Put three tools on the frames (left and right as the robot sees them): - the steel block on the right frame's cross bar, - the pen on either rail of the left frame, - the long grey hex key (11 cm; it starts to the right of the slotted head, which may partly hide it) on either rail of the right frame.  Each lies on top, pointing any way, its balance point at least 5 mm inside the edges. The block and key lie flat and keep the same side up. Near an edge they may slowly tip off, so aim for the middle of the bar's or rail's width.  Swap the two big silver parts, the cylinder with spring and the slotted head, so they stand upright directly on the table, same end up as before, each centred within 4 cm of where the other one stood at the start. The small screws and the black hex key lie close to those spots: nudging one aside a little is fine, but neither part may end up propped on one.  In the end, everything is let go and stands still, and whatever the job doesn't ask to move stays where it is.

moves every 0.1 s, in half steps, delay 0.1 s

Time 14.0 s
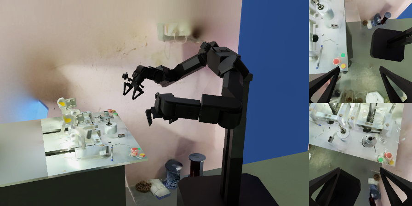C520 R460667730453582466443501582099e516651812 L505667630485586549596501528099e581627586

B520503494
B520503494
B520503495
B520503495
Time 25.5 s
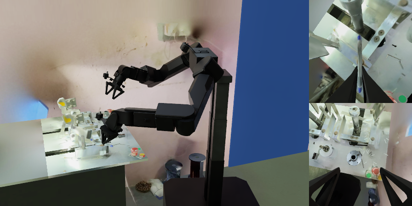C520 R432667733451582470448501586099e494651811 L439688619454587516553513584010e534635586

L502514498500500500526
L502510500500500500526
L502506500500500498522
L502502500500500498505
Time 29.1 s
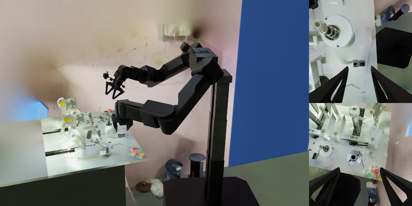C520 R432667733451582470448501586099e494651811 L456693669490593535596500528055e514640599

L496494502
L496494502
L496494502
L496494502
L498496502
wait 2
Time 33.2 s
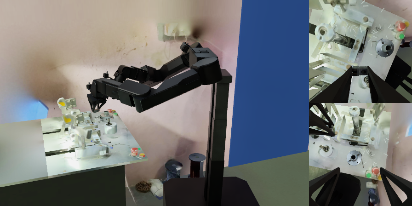C520 R432667733451582470448501586099e494651811 L415674696475593528574500567036e486626631

L455538514498482498490
L470538506498486498490
L480540501500490498490
L486538497500492498490
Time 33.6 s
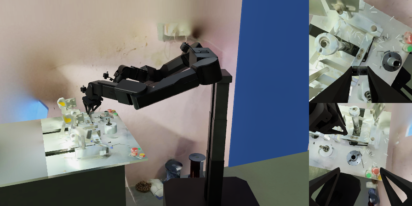C520 R432667733451582470448501586099e494651811 L407680701472593525568500574036e482627640

L492538496498494496490
L498536500498496496490
L498528502
L500526500
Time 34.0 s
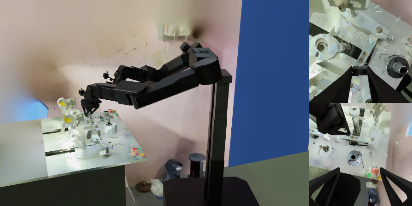C520 R432667733451582470448501586099e494651811 L405684701472593524565500576036e482628644

L500526498
L500530498500496498490
L500530498
L504524500
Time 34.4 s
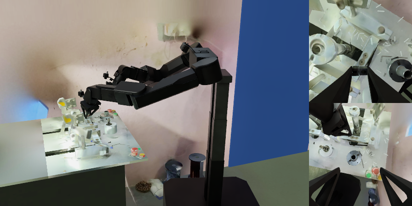C520 R432667733451582470448501586099e494651811 L404686701471593524565500576036e481629645

L504516498
L504512496
L504512498
L504512498
L504510498
L504512498
L504512498
L504512498
L504512496
L504512498
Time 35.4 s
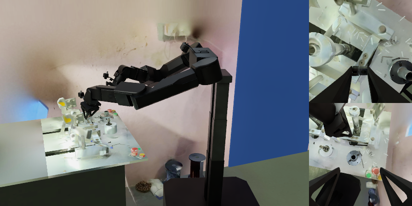C520 R432667733451582470448501586099e494651811 L404688702471593524564500576036e481630646

L502508496
L500506496
L500506496
L500506498
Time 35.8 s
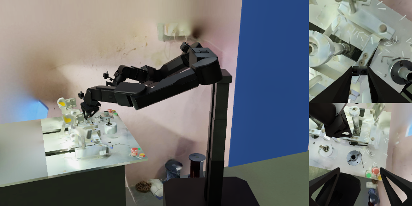C520 R432667733451582470448501586099e494651811 L404688701472593524564500577036e481630646

L502506500
L502504500
L502504500
L502506500
L502506500
L502506500
L502506500
L504512498
L504518498
L508526496
L508530496
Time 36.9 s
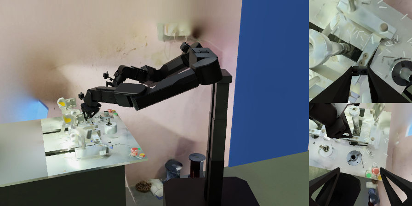C520 R432667733451582470448501586099e494651811 L404690701471593524564500577036e482631646

L508528496
L506524494
L502516494
L504520494
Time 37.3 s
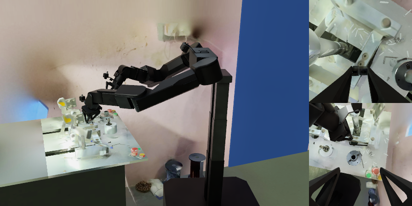C520 R432667733451582470448501586099e494651811 L405693702471593524564500577036e482633646

L506520492498498496526
L506520492498498496526
L506516494498500496519
L502504498
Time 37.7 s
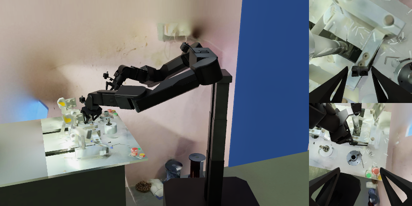C520 R432667733451582470448501586099e494651811 L405695701472593524564500577059e482633646

L500484498
L500468500
L498436498502496502500
L496404502506492506500
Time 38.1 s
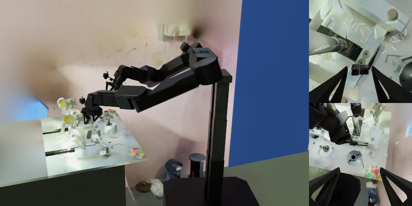C520 R432667733451582470448501586099e494651811 L407694701474594521563500578059e482632645

L510394497509486513510
L527402487511480515510
L555438483509484513513
L573466486509486511509
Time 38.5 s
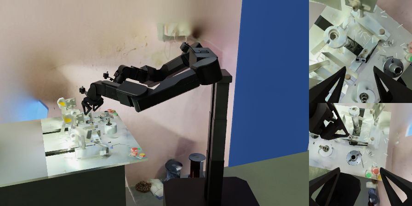C520 R432667733451582470449501586099e494651811 L409676698463591520549501587071e485631636

L577490488508490506505e537542440
L577494486506490508509
L575488484507486510509
L579488480507488510506
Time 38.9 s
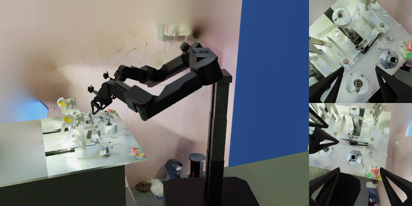C520 R432667733451582470449501586099e494651811 L423676694455588517537501593082e491637626

L555490489506496504500
L555494487504494504508
L555494479503484510508
L569504482504488506505
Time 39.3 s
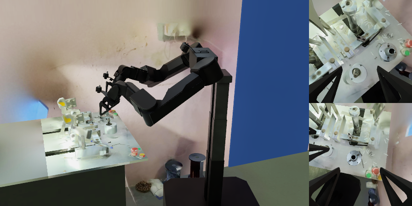C520 R432667733451582470448501586099e494651811 L432675690448584514527501596089e496641620

L553508487504494502500e517498475
L536512492502496504506e511494483
L529514485500494504506
L525512489500494504500
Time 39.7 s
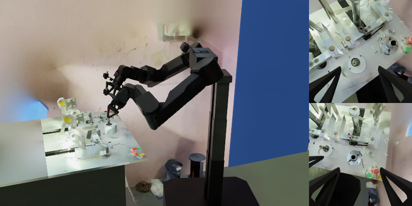C520 R432667733451582470448501586099e494651811 L439678688446583513522499598093e499643617

L525518489500496502500
L520518491500498500500
L513514491
L506514492500498500500
